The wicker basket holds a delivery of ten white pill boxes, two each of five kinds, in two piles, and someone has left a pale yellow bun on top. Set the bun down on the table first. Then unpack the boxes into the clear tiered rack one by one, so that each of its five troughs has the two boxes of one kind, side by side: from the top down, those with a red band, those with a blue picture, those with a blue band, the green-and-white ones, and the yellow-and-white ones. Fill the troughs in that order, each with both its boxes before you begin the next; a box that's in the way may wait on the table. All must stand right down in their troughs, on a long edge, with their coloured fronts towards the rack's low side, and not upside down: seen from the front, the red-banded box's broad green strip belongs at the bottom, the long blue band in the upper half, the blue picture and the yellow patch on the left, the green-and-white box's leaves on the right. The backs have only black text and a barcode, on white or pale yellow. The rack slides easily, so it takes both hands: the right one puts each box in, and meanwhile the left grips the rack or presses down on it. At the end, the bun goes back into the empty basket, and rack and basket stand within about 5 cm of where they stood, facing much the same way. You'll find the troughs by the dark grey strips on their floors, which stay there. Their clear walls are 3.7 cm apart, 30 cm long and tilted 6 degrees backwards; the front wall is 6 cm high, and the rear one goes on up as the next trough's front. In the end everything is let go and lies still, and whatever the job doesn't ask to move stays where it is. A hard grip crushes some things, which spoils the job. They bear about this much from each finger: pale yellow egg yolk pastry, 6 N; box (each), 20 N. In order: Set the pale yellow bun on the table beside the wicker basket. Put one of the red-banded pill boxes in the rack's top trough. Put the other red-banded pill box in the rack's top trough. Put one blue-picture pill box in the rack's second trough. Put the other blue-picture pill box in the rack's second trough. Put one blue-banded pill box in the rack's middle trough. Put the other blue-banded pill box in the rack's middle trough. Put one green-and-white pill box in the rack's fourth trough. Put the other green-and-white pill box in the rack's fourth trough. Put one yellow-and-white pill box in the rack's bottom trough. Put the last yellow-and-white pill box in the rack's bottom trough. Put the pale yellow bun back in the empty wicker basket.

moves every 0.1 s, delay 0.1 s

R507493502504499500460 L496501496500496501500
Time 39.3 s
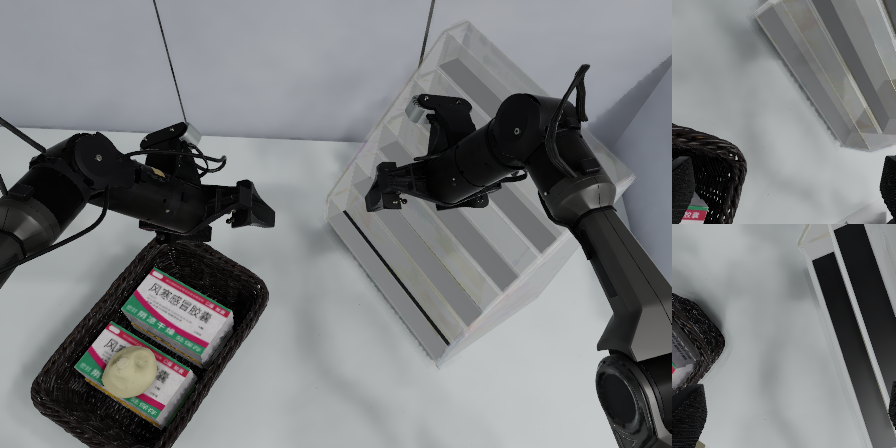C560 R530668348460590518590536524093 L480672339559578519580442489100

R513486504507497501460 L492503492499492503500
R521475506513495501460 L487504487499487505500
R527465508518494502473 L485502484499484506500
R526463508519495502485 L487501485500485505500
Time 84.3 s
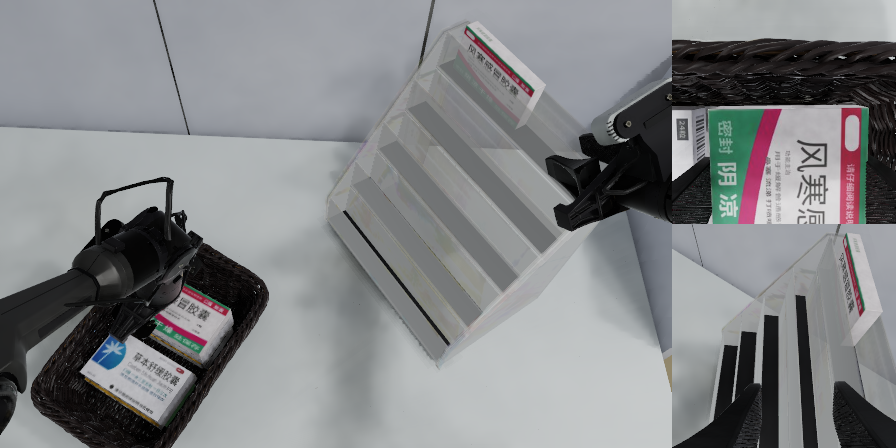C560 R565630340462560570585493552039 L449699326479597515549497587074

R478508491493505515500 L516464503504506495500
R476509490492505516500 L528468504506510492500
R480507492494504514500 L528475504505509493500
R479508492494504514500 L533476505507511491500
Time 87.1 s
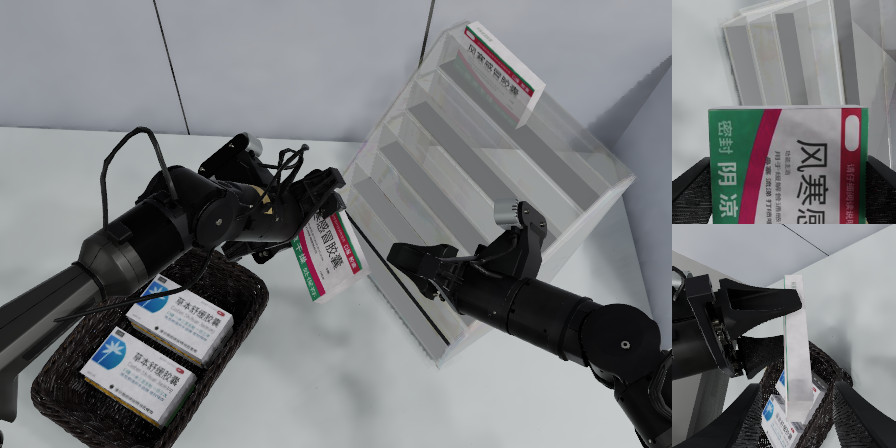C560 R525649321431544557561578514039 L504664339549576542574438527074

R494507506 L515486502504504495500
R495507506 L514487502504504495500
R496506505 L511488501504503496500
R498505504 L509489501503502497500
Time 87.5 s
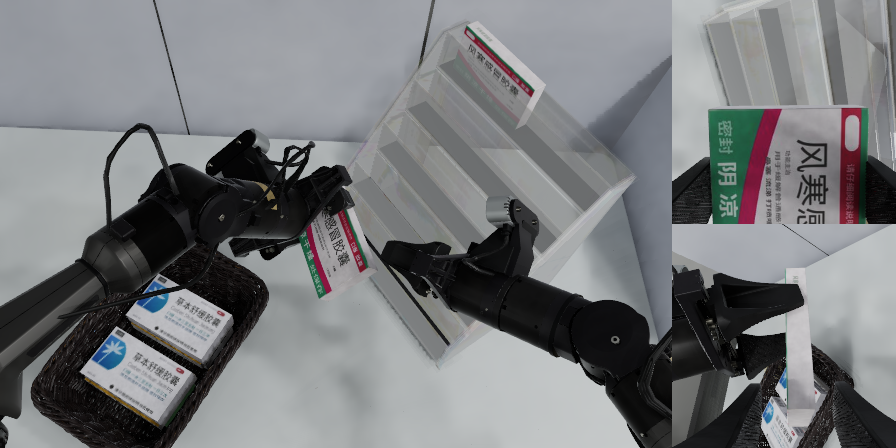C560 R524650322431544557561578514039 L507663339553574541573435523074

R498504503 L507490501503501497500
R498504503 L507490500502501497500
R498505503 L507491500502501497500
R499504502 L506491500502501498500
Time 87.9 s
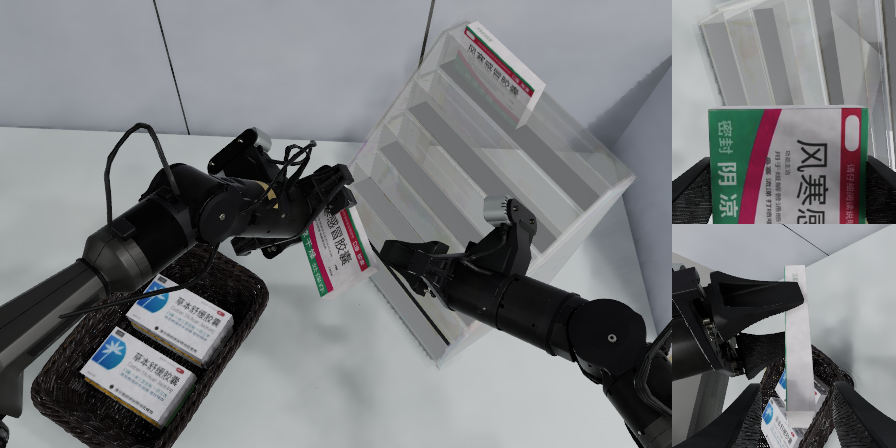C560 R523651323431545557562577514039 L507663339553574542572435523074

R500502501 L505492500
L504494500
L502497500
hold
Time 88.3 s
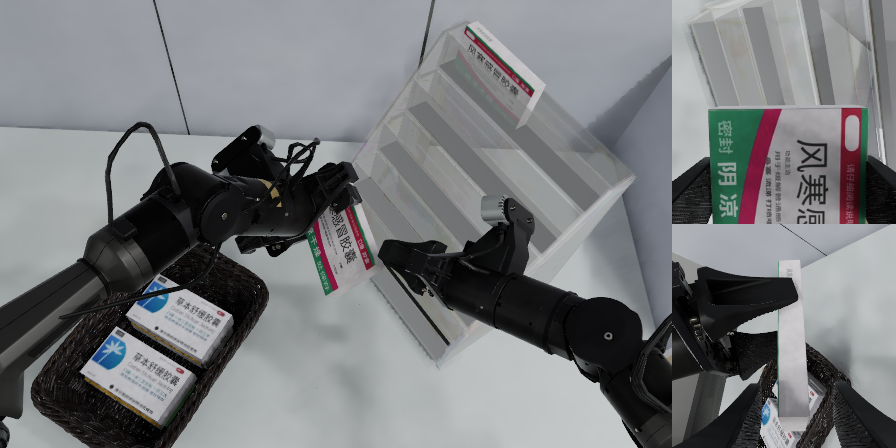C560 R523651323431545557562577514039 L509661339555572542572433521074

hold
hold
R495502504
R491504509500499499500
R485507514
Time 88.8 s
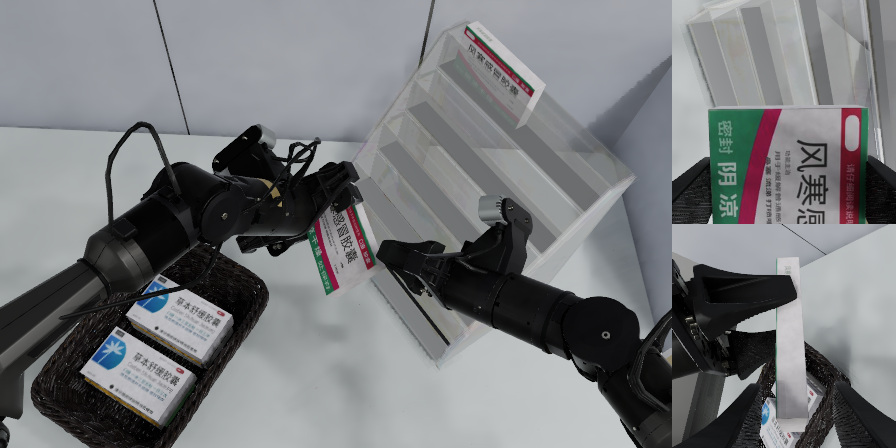C560 R522653324432546556563577514039 L509661339555572542571433521074

R481506519501499499500
R483502517
R486499514
R492496509
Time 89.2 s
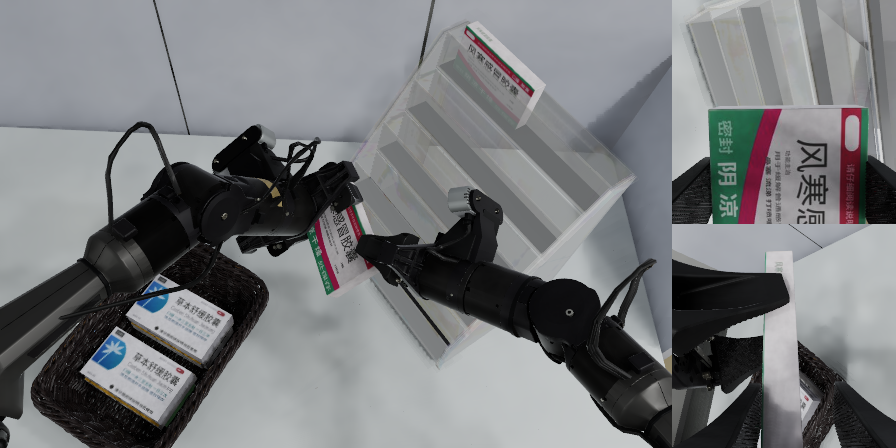C560 R517657328432548555564575514039 L509661339555572542571433522074

R496494506
R499493503502500501495
R499492503502500501495
R499492502502500501492
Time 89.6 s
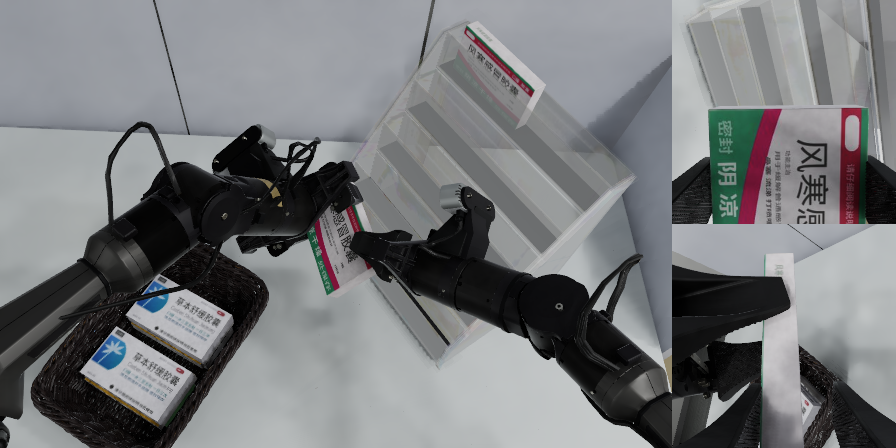C560 R516657329432548556564575514035 L509661339555572542571433522074

R499492502502500501492
R500494502501500501492
R500496502501500501492
R500498501500500501492
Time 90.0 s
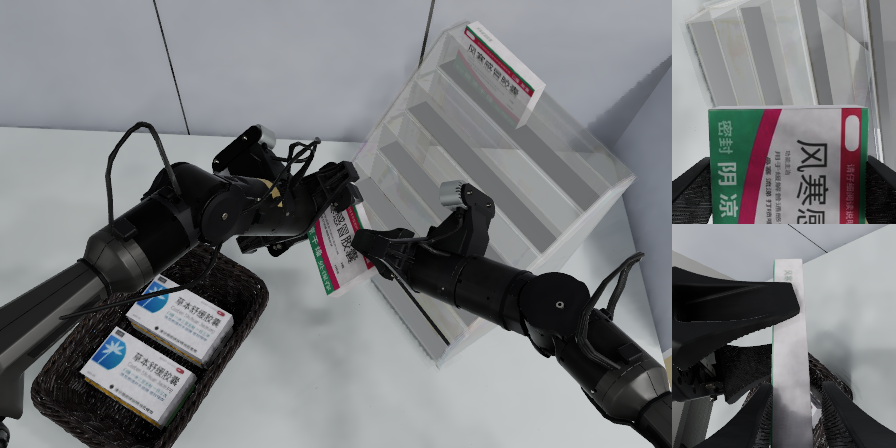C560 R516656330431546556564576515023 L509661339555572542571433522074

R500499500500500500492
R500500499500500500493
hold
hold
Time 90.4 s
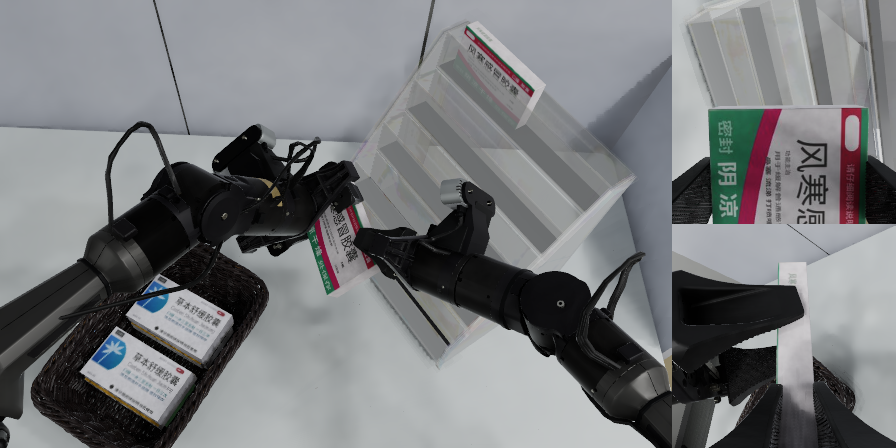C560 R516655330431546556563576516017 L509661339555572542571433522074

hold
hold
L499500500500500500516
L499500500500500500516
L499500500500500500510
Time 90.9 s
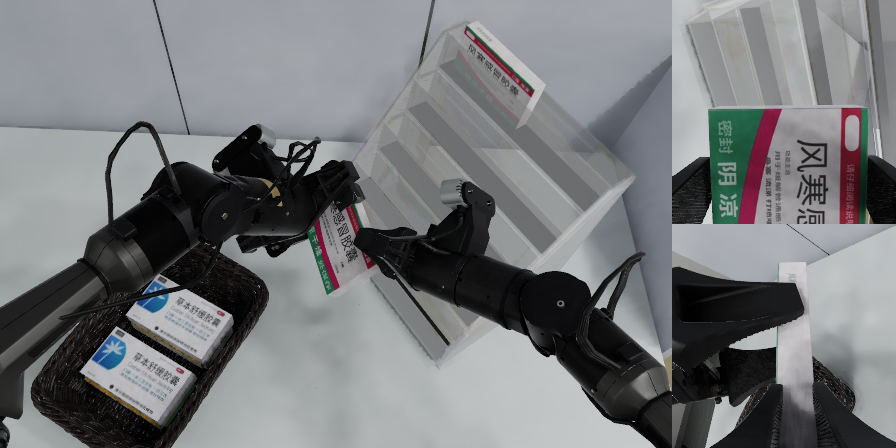C560 R516655330431546556563576516017 L509661339555572542571433522088

hold
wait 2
R504505501 L497497498
R508509502 L495494496
R518505505503498496500 L493492494
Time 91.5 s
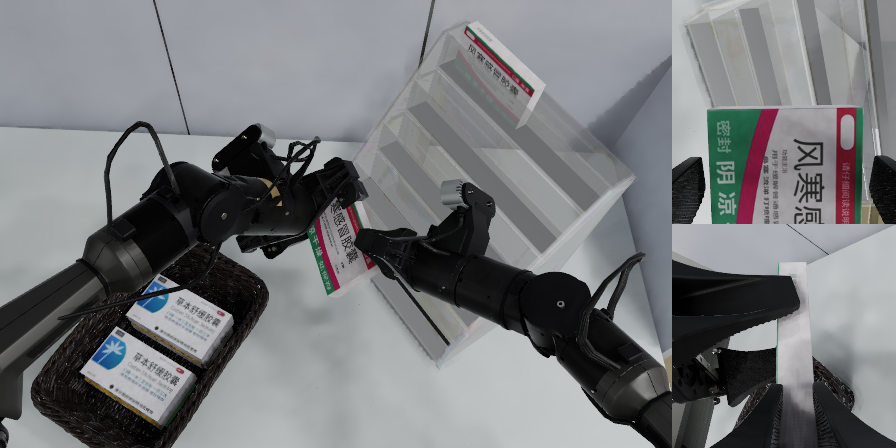C560 R518657330432546557564575515017 L509659339555571543571432521089

R526499507505497492500 L491493493
R531489507508496487500 L492501498500502502500
R533478507511494483500 L494508504502505504500
R524477505509495487500 L497510505502505504500
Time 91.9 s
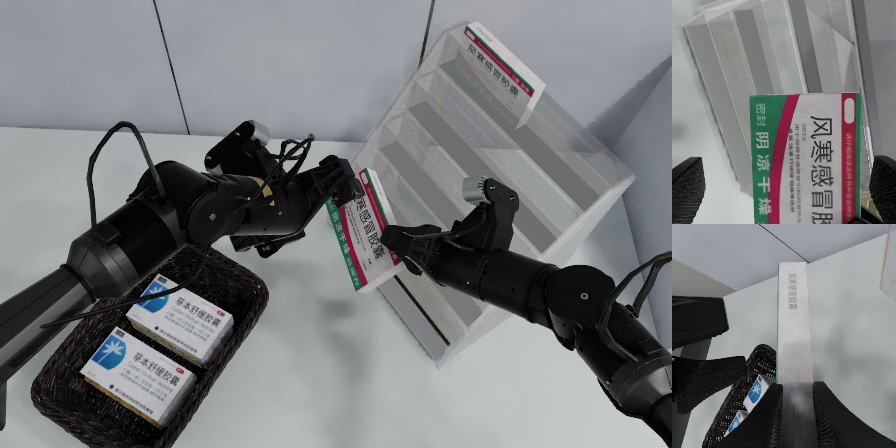C560 R527655333437551558573565523017 L507657338556571543573433516089

R526476505509495487500 L498516510504508506500
R529475505510495485500 L499522515505511507500
R524479505508496488500 L500520515505510506500
R526477505510496486500 L501520517506511506500
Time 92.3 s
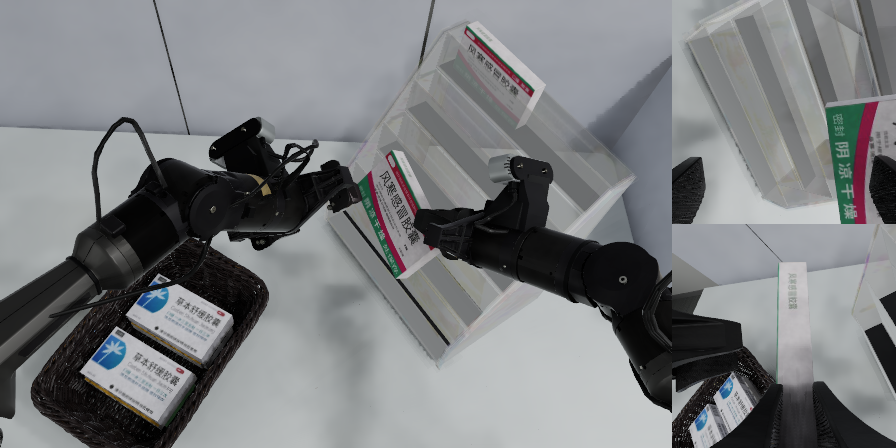C560 R536649335441554560579553531017 L507663341555573540579438504089

R529475506511495484500 L501519520508513507500
R524478504509496487500 L501515517507511505500
R526477505510495486500 L500517518507511506500
R530476505510495484500 L501518520508513507500
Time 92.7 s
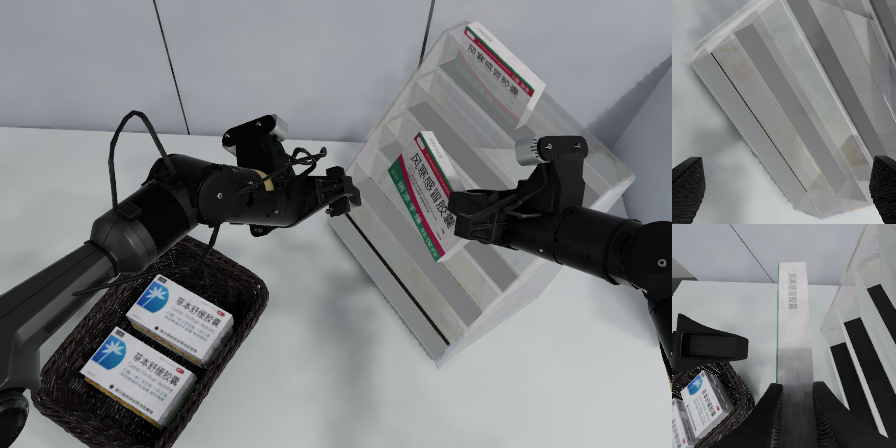C560 R544642337446557562584538538017 L507668346556574539582445487089

R525479505509496486500 L501515517507510505500
R527479506509496485500 L500517518507511506495
R530478507510495484500 L500519520508513507495
R524482506508496487500 L500516517506510505492
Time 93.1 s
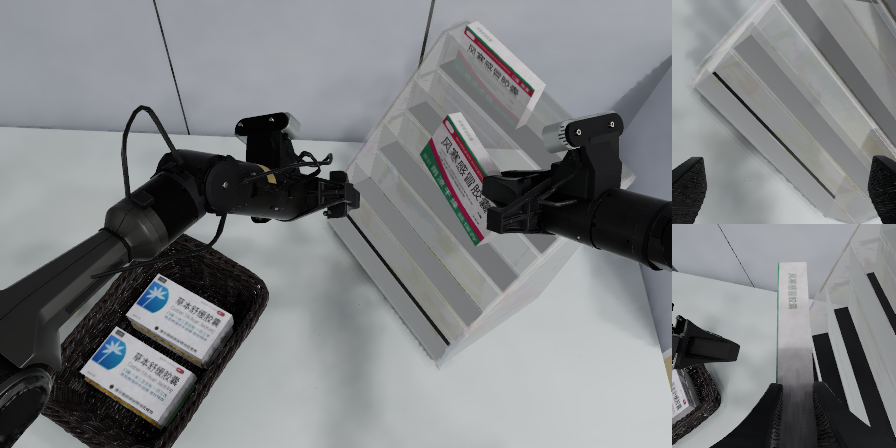C560 R552636339452558566587522544017 L507672351555574537583452473085

R526482507508495485500 L500518517507511506492
R529481509509495484500 L501519519508513507492
R525485508507496486500 L501515517507511505492
R527483508508496485500 L500517518507512506492
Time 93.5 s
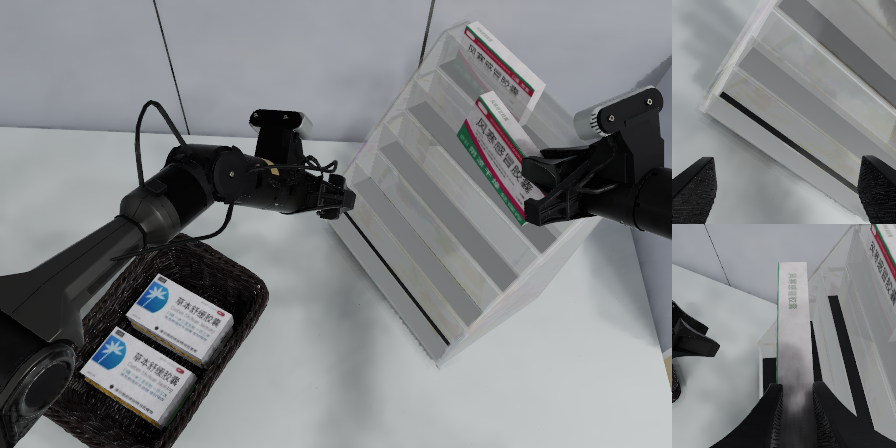C560 R562629342458558570587503549017 L507678357555575536581462455072

R530481508508496484500 L499520519507513507492
R525484507507496487500 L499516515506510506492
R521487506506497489500 L499519515506512507492
R518489506505497490500 L500521517507514507492
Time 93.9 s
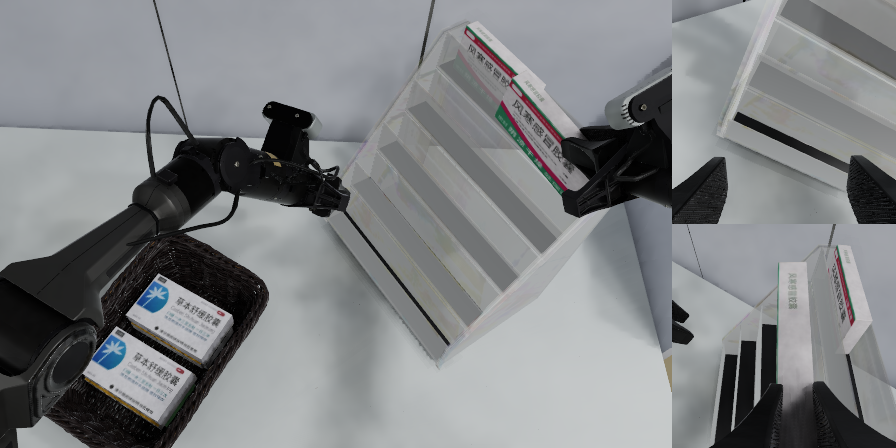C560 R569624343463558573585489552017 L507682361554576536578471444061

R513492505503498493500 L500525521509517509492
R507496503502498496500 L499527522509517510492
R503499502 L499527521509518510492
R502500502 L499526520508517510492
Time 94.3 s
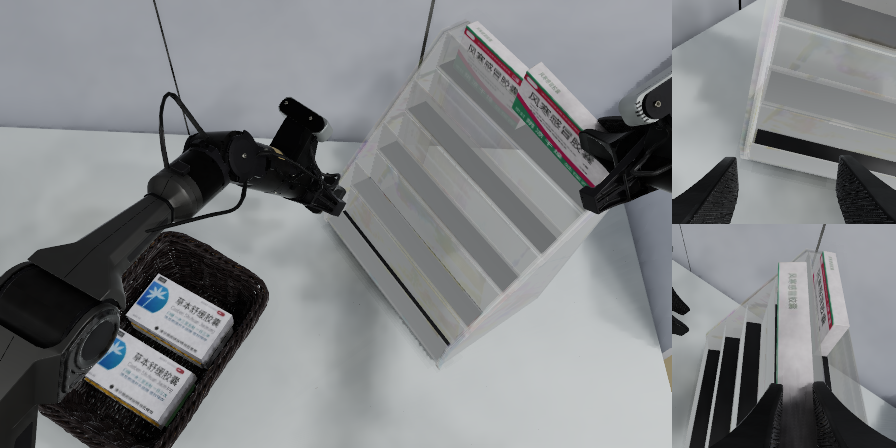C560 R572622344465557574583482553017 L508691369553578534565488425048

R501500502 L498519514505512507492
R501500502 L500518510503508505492
R501499502 L501516508502506504492
L502516508501505503492
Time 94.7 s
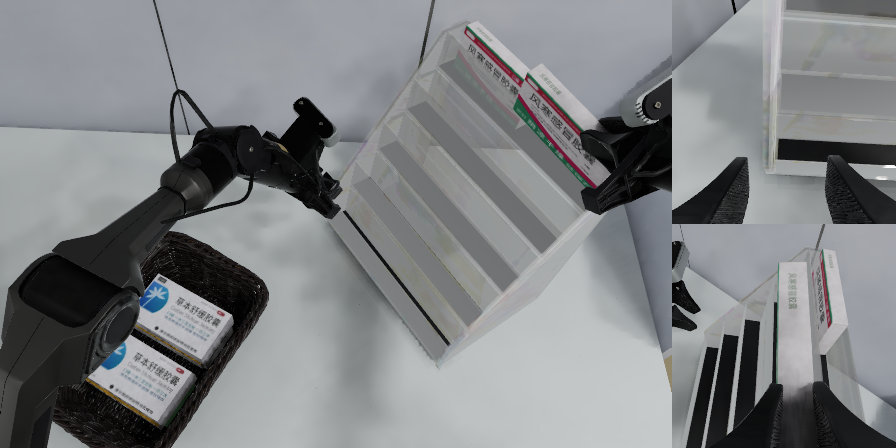C560 R572623344465558574583482553017 L509695374552578533558496418036

L502516506501504503493
L501513504500503502500
L501511504
L502510504
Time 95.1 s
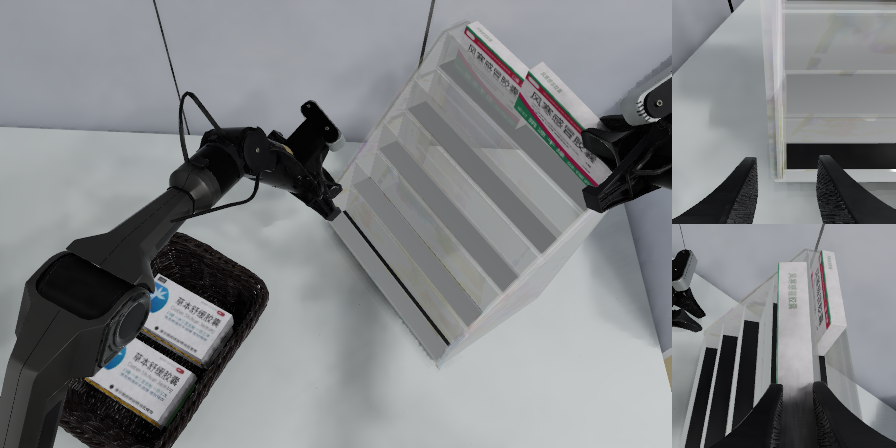C560 R572622345465557574583482553017 L510698375552579533555499416031

L502511503
L502512502
L501510501
L500507500
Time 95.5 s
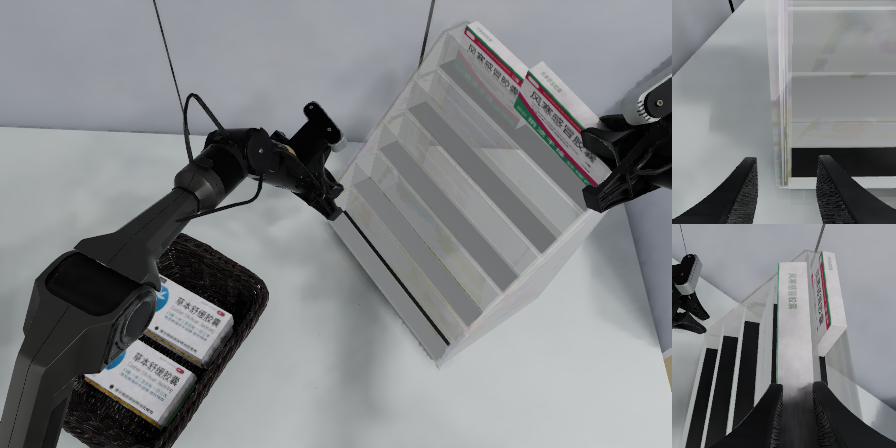C560 R572622345465557574583482553017 L510701376552579533555499416031

L500504500
L500503500
L500503500
L500504499
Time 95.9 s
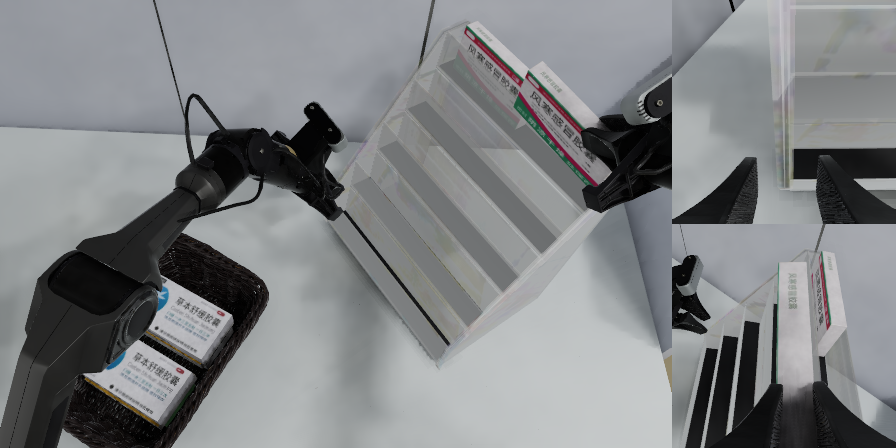C560 R572622345465557574583482553017 L510701377552579533555499416031

L500504498
L499503499
hold
hold
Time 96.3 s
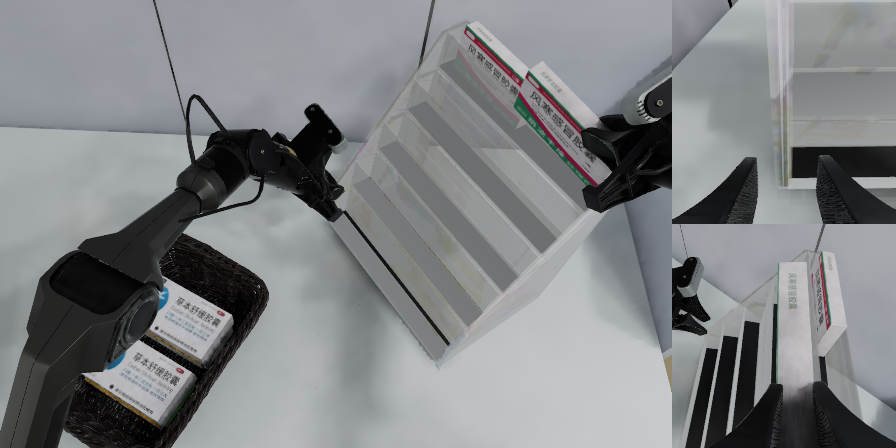C560 R572622345465557574583482553017 L510702376552579532555498416031

hold
hold
R505502505 L502504502
R510503510 L505508504
R518505519 L509514506
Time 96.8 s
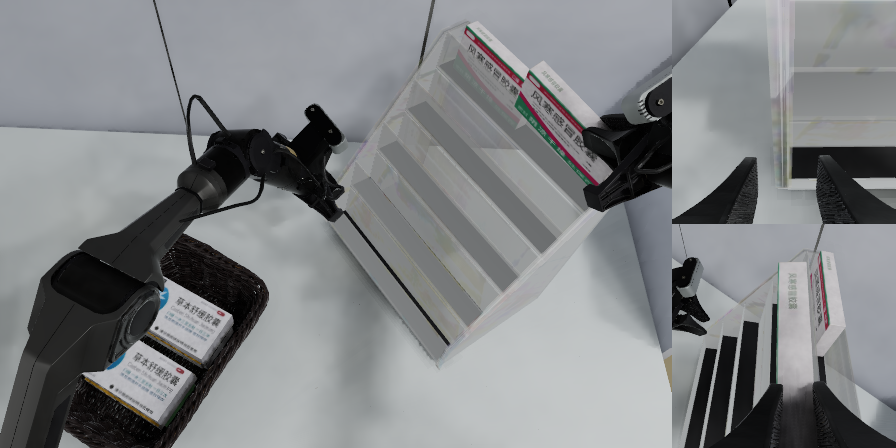C560 R574623346465557574583482553017 L510703377552579532555498417031

R524507525 L512518507
R523506524 L512516504
R519505520 L511513501
R510502511 L508506499499501500495
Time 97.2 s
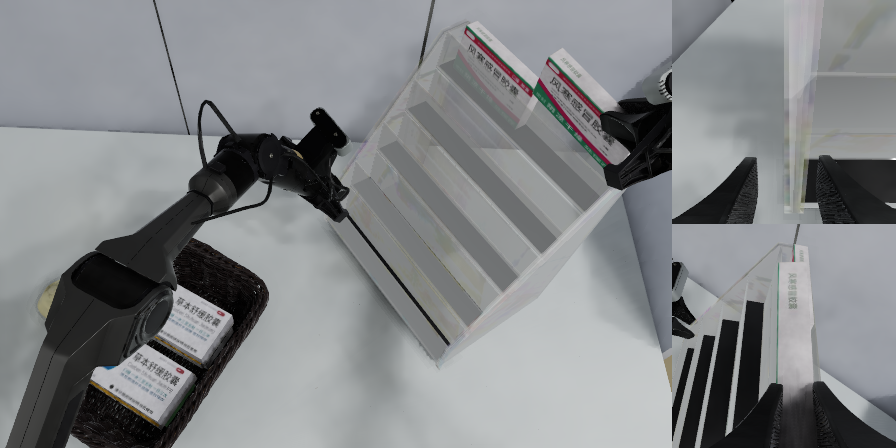C560 R582625354465558574583483553017 L513708380551580532556497417030

R504500504 L506502499499501500495
L505500498500501500492
L504499498500501500492
L504500498500501500492
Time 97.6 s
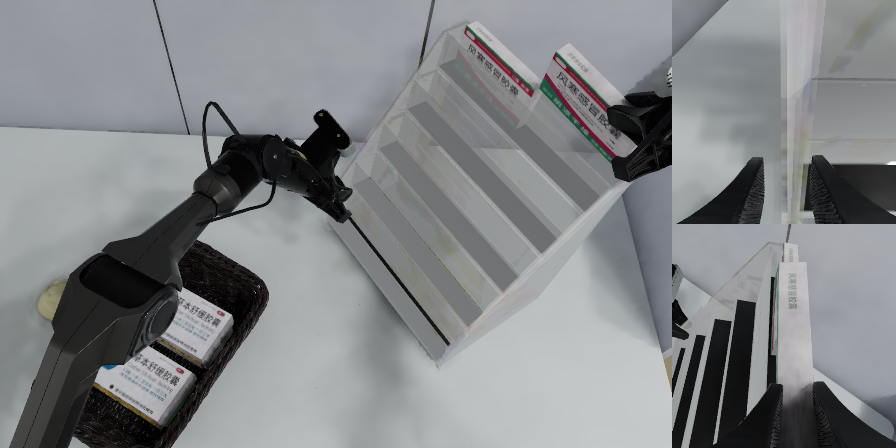C560 R582625355465558574583482553017 L513709380552580531556497417021

L504499497500501500492
L503500497500501500492
L502500498500501500494
L501500499500500500495
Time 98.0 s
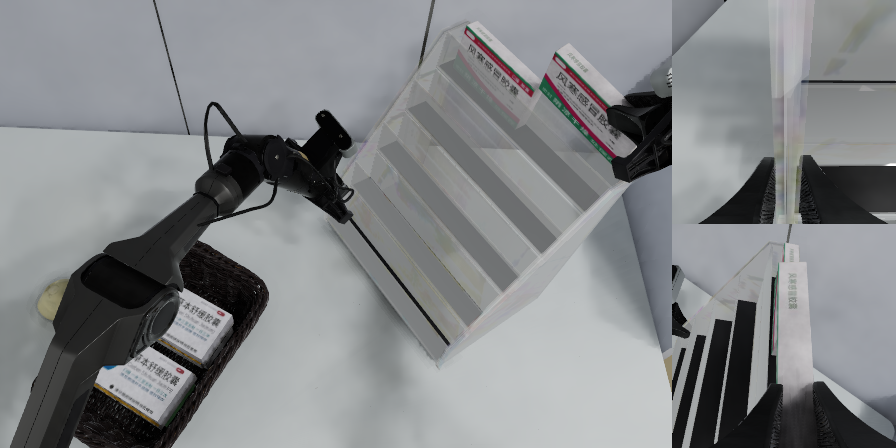C560 R582625355465558574583483553017 L514709379552580531555497417008

L500500499500500500495
L500500500500500500495
hold
hold
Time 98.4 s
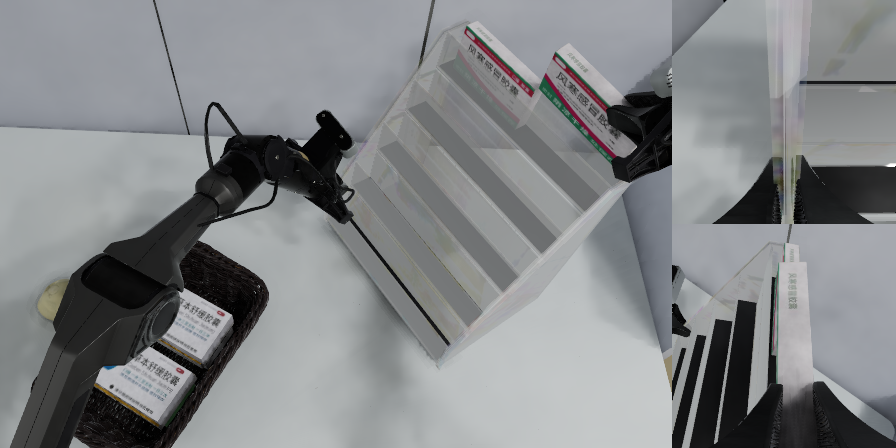C560 R582625355465558574583483553017 L514709379552580531555497417004

hold
R500504500498500500500 L500500499500500500506
R500508501497500501500
R501517502494500502500
R503525503492500503500
R503529504491501504500
R503530503491501504500
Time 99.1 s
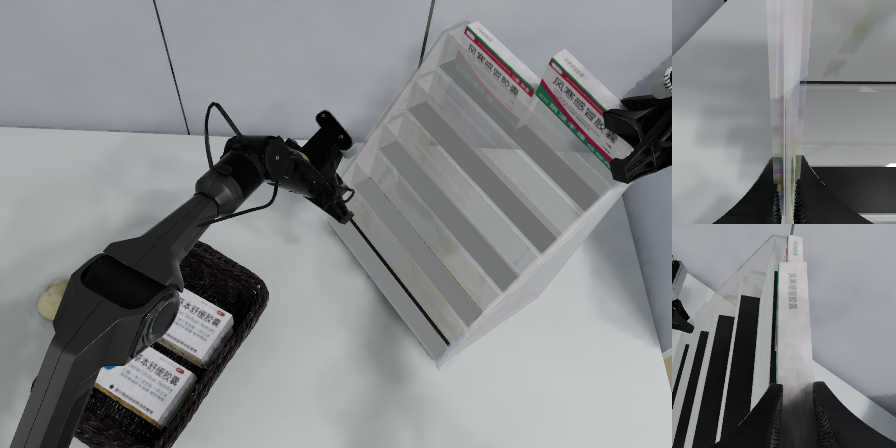C560 R583630356463561570583487555017 L514709379552580532555497417004

R503529502491501504500
R503527502491501504500
R502526502492501504500
R502526501492501504500
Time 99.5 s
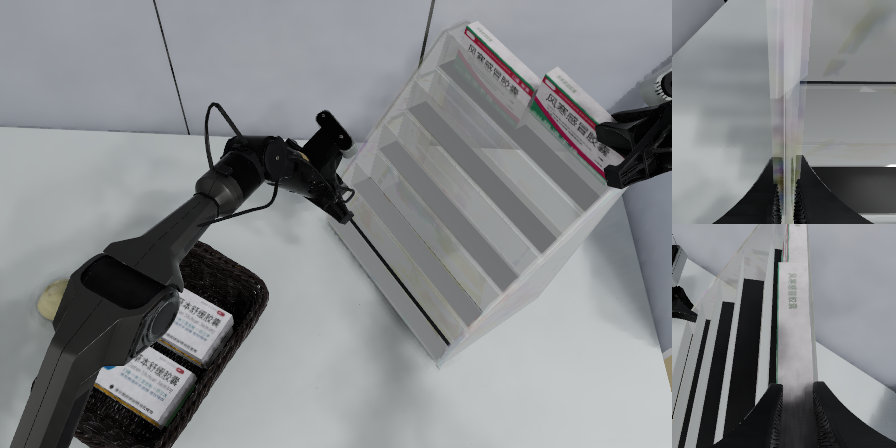C560 R583637356461564566583493555017 L514709379552580532556497417004

R501522500493501503500
R501518500494501503500
R500513500495501502500
R500510499496501502500
